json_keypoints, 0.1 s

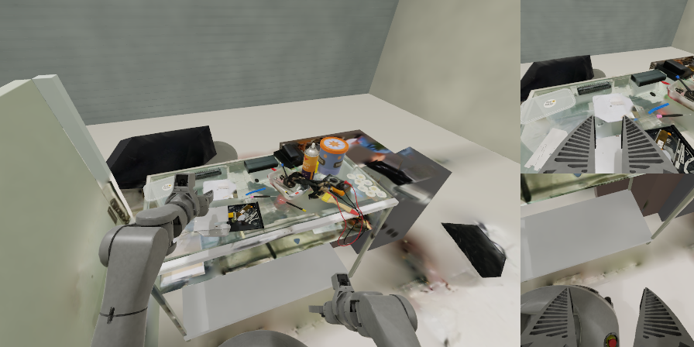R 331 -226 -191, 33 0 -95, 0 -100 0, 119. L 581 222 133, 85 0 -53, 0 -100 0, 45. Base. Camera 52 24 655, 78 0 -63, 0 -100 1
{"right": {"points": [292.2, -225.7, -77.8, 331.2, -156.0, -191.2, 331.3, -295.2, -191.4]}, "left": {"points": [479.7, 222.4, 197.2, 581.1, 189.6, 133.2, 581.4, 254.8, 133.4]}, "base": [0.0, 0.0, 0.000]}

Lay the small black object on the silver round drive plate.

{"right": {"points": [292.4, -225.7, -77.8, 331.4, -156.0, -191.2, 331.5, -295.2, -191.3]}, "left": {"points": [479.7, 222.4, 197.2, 581.1, 188.9, 133.2, 581.4, 255.4, 133.4]}, "base": [9.7, -2.1, -0.008]}
